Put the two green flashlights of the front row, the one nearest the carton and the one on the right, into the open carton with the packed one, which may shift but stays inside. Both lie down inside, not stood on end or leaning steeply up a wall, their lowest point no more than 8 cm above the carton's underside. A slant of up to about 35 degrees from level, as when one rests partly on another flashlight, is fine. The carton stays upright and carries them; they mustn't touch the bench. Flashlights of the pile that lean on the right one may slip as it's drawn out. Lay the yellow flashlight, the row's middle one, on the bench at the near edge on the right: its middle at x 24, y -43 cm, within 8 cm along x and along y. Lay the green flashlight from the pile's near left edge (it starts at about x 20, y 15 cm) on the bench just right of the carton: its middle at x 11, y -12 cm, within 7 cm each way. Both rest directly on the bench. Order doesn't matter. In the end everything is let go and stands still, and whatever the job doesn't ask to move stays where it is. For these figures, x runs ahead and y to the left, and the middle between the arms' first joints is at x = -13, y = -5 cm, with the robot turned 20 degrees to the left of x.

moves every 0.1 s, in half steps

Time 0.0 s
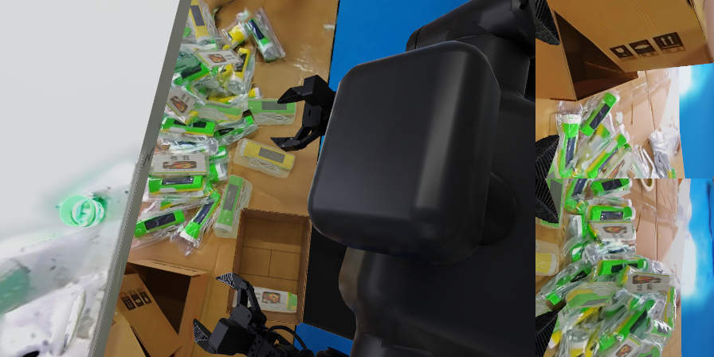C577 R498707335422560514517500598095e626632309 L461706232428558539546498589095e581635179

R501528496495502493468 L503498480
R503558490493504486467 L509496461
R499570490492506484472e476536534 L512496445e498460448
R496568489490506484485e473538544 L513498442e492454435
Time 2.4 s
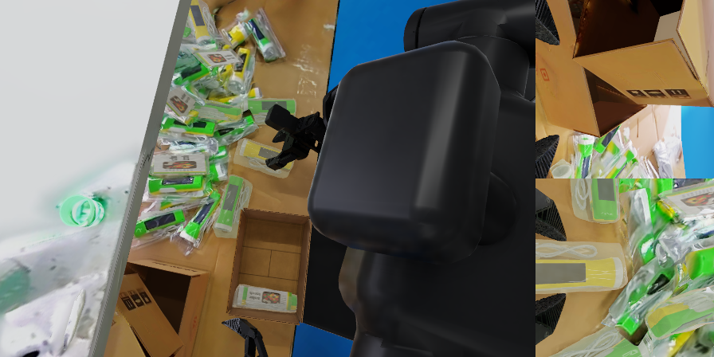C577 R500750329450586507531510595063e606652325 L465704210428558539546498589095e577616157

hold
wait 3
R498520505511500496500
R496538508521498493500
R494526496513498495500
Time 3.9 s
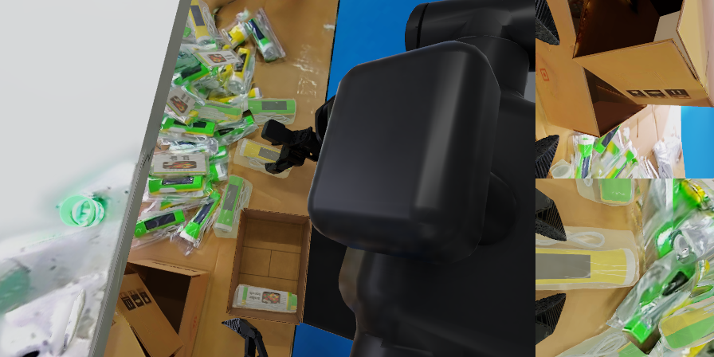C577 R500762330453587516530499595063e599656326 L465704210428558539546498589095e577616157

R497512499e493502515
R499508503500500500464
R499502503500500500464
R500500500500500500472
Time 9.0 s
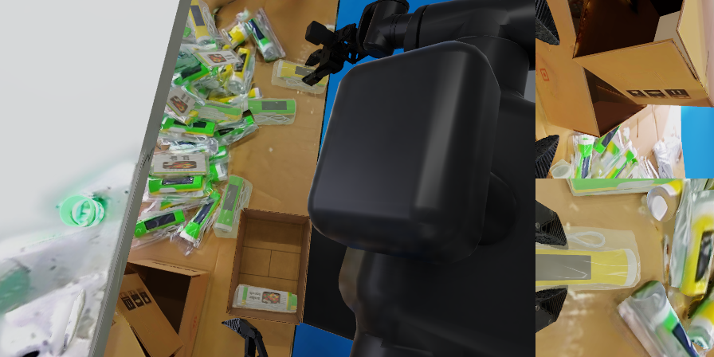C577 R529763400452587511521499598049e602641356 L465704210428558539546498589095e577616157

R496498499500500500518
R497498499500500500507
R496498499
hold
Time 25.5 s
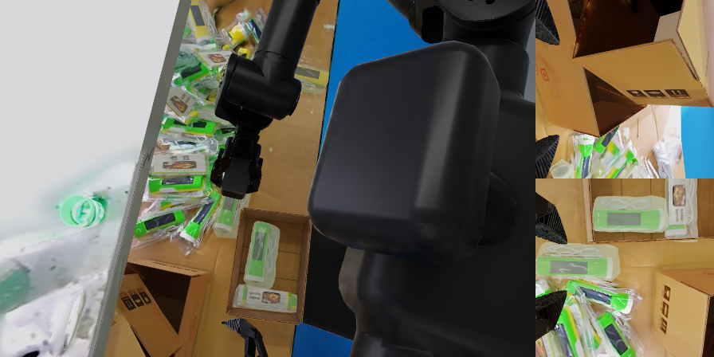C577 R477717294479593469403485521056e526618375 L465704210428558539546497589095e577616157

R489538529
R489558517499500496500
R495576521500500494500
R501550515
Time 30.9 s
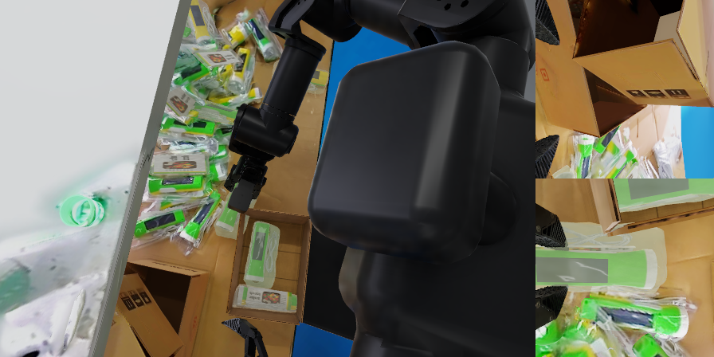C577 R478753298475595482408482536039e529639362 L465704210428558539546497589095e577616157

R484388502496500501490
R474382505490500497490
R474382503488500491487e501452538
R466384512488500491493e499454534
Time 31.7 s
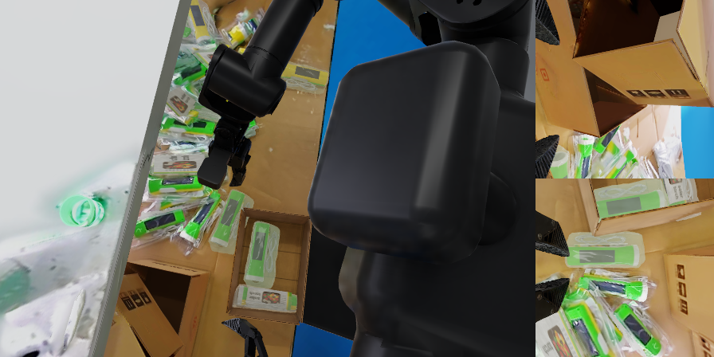C577 R475719298485595471407497536028e528624373 L465704210428558539546497589095e577616157

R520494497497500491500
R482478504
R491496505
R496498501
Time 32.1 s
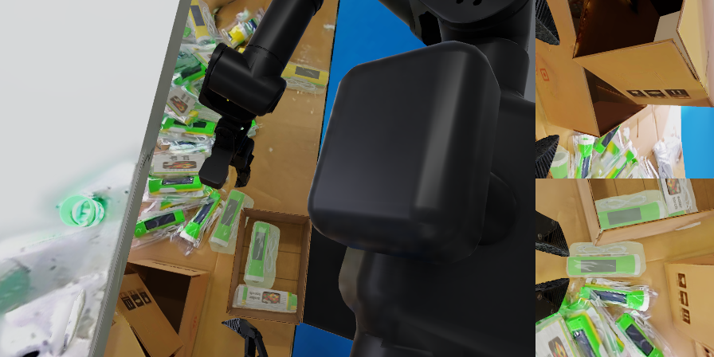C577 R476718297487594470407499536028e528624373 L465704210428558539546497589095e577616157

R496498501
R488526496498500501525
R482554492497498499525
R488574490497498497519
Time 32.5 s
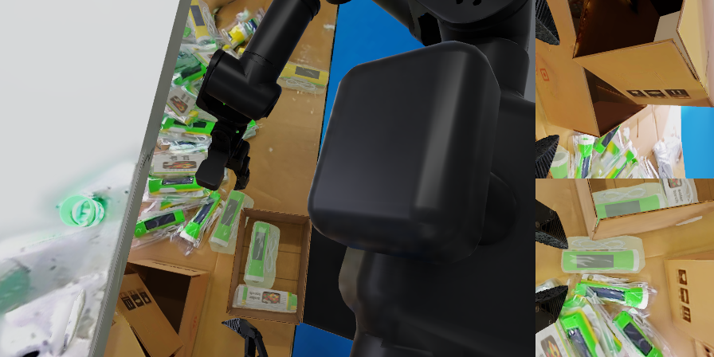C577 R472724297486594468407499536048e527626372 L465704210428558539546497589095e577616157

R486574486497500497507
R489574487497500497500
R494548489
R496548482498500494500
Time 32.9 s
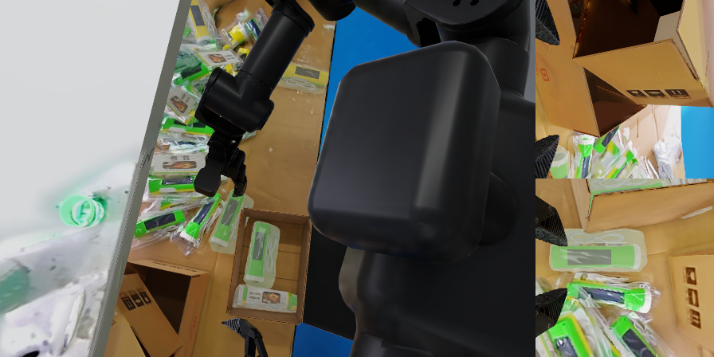C577 R469736294488593466407501536051e525631366 L465704210428558539546497589095e577616157

R487554469495498491500
R489560464495498491500
R493542475e494532464
R499532473497500492500e492526467
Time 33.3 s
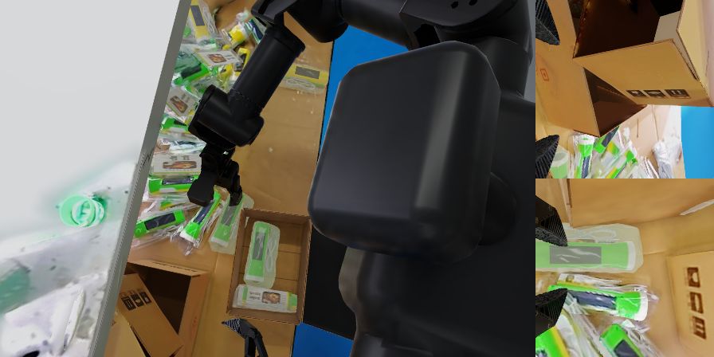C577 R467746289493593464406506534051e522636359 L465704210428558539546497589095e577616157

R497526467495502491500
R493520469495500493500
R495516474497500492500
R494514479
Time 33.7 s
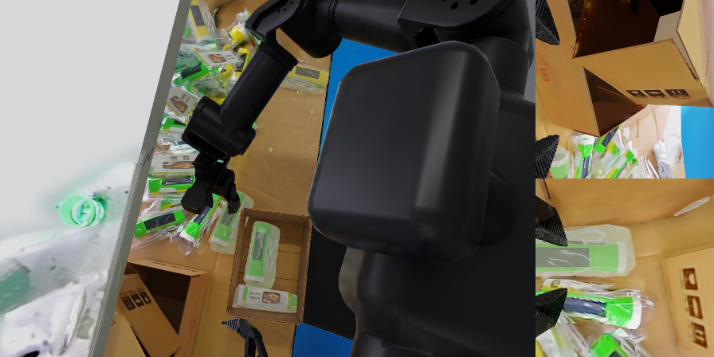C577 R466749284497592462407512534051e519639353 L465704210428558539546497589095e577616157

R498512482499500496500
R500512483
R498512488499500496500
R499510485
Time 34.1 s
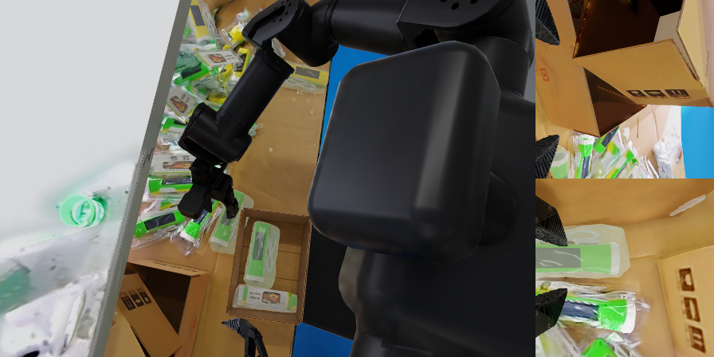C577 R465751281499592461407514534051e517640349 L465704210428558539546497589095e577616157

R500510487499500496500
R502508489
R501504496
hold
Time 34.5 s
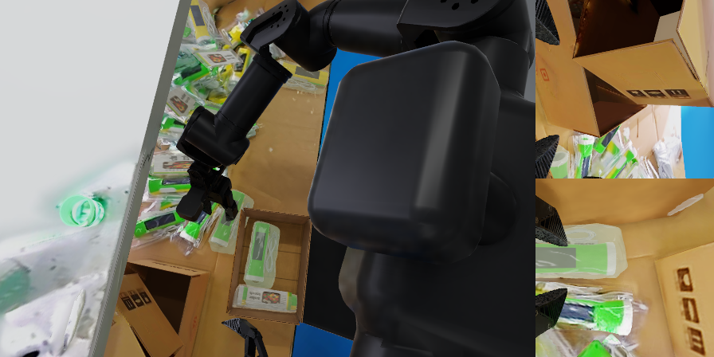C577 R465752280501592460407516534051e516641347 L465704210428558539546497589095e577616157

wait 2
R510520492
R514534486499500498500
R521536486
R515528488499502496500
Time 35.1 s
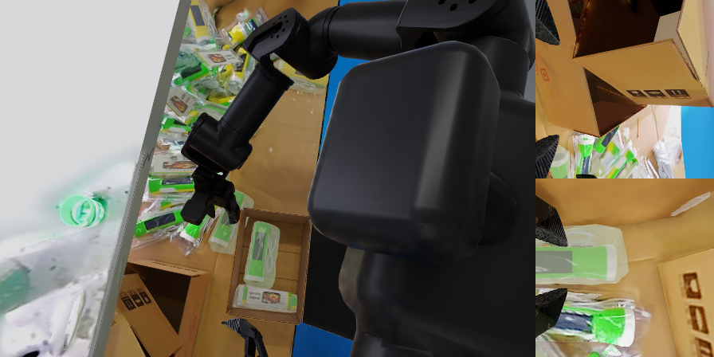C577 R467757278501591459408517534051e517643344 L465704210428558539546497589095e577616157

R508516493
R505514496
R503514497
R506516498
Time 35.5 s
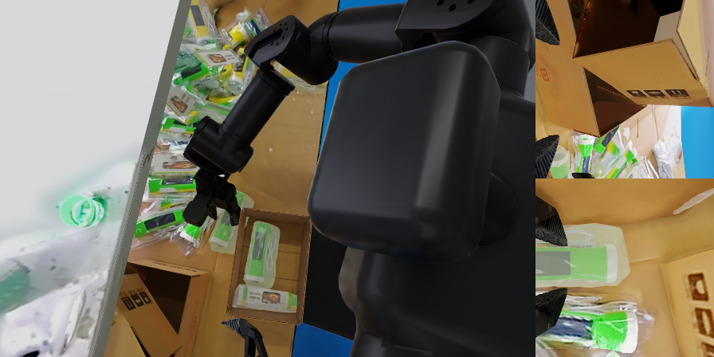C577 R468760277502591459408517535051e517645342 L465704210428558539546497589095e577616157

R508516497
R506516498
R506516498
R503514501
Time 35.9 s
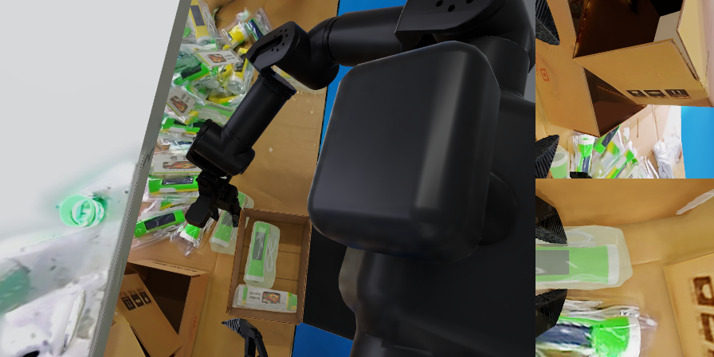C577 R469763276502591459408518535052e518646340 L465704210428558539546497589095e577616157

R501508502503500501471
R499504503503500501471
R499502503501500502477
R498500501500500500480
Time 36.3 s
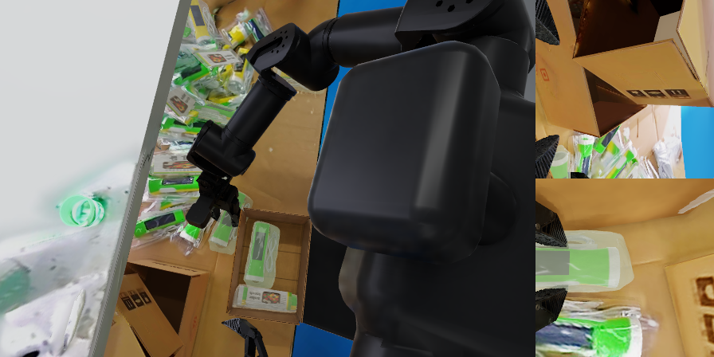C577 R469764276502591459408518535043e518646340 L465704210428558539546497589095e577616157

R498502501500500500481
R499502503501500502481
hold
hold
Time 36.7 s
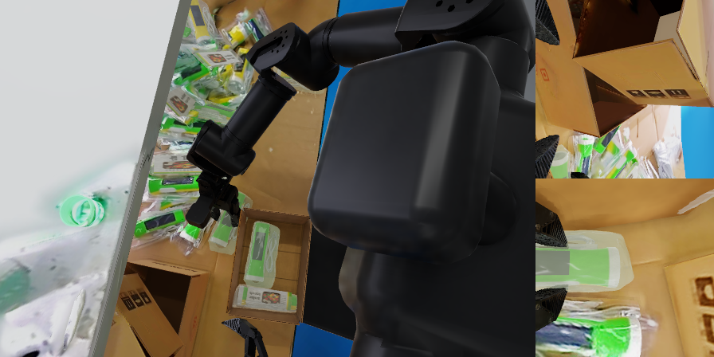C577 R469763276502591459408518534042e518646340 L465704210428558539546497589095e577616157

hold
hold
R495476504503504503490
R489448506505510507490
R483418506502512512490
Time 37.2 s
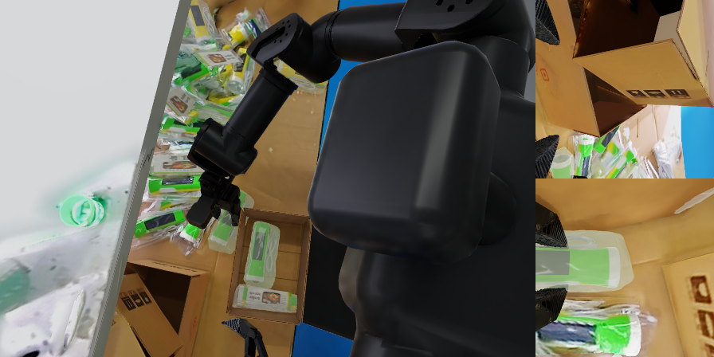C577 R469758277498592462409514539042e519644345 L465704210428558539546497589095e577616157

R481406511503510514490
R489402517503504514490
R492398520504498516490
R495398523505496515490
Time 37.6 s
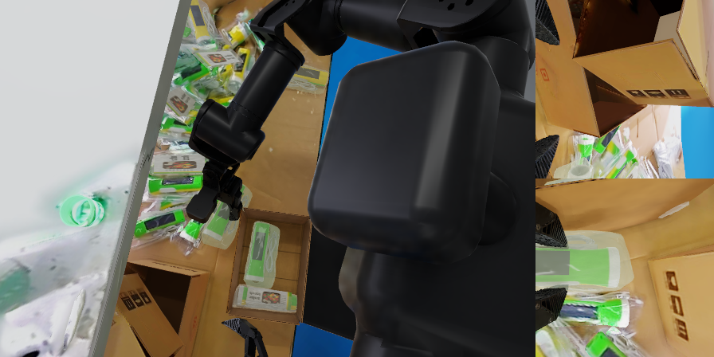C577 R469739280489593465409505541042e522639356 L465704210428558539546497589095e577616157

R498398524505496513490e521476546
R498398524505496513490e524478542
R504400522503498514490
R508410516503498514490
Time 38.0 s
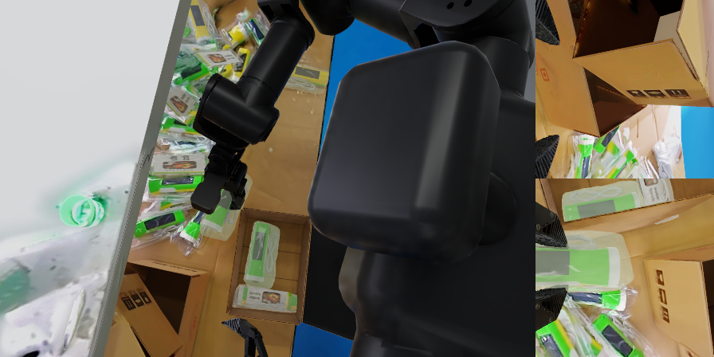C577 R470720285482593468408496539042e526635364 L465704210428558539546497589095e577616157

R502418518503498514490
R499452509501498508490
R493480505
R495494504
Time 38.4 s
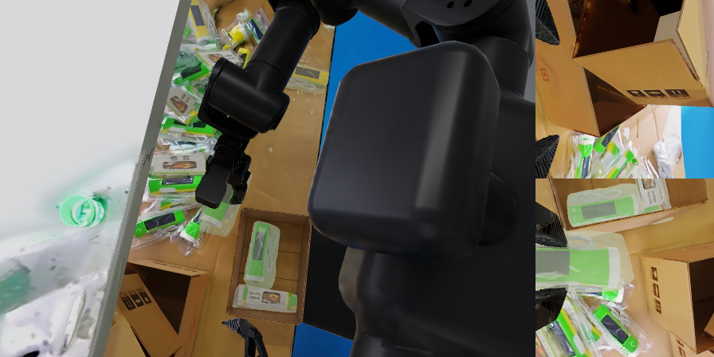C577 R471712286479593469408492538042e527632367 L465704210428558539546497589095e577616157

R496494501
R496496501
R496496501
R496496501
R496498501
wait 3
R518500479501496497490
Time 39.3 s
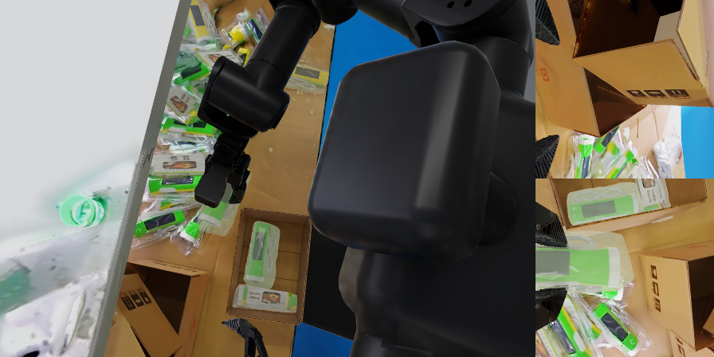C577 R471712287478593469408491538042e527632367 L465704210428558539546497589095e577616157

R534498458501492496490
R547496434497488497490
R548498434497488497490
R553500434498488494490
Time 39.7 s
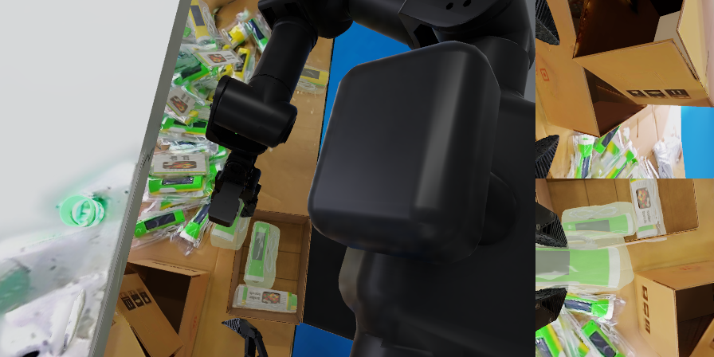C577 R479711277482593468405493532042e524636362 L465704210428558539546497589095e577616157

R533500456499492496490
R534498454497492497490e479504478
R542498447499492496490e477508470
R546498439501488496490
